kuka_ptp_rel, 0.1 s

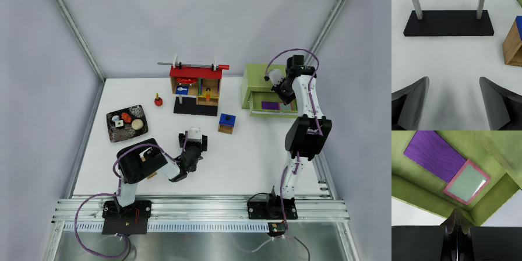R joints -9 118 116 -68 0 -47, 444 -395 171, 35 -5 -94, 58 -77 26, 0. L joints -60 113 37 64 -53 -10, 325 21 73, 99 -11 -11, -11 -99 1, 73. Camera -174 2 951, 51 1 -86, 1 -100 -1

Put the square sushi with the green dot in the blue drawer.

R: PTP_REL {A1 -0.58, A2 -0.20, A3 -0.45, A4 0.68, A5 0.02, A6 1.89}
R: GRIP(0.5)
L: PTP_REL {A1 1.39, A2 -2.18, A3 -2.42, A4 -0.85, A5 0.90, A6 -0.39}
L: GRIP(72.6)
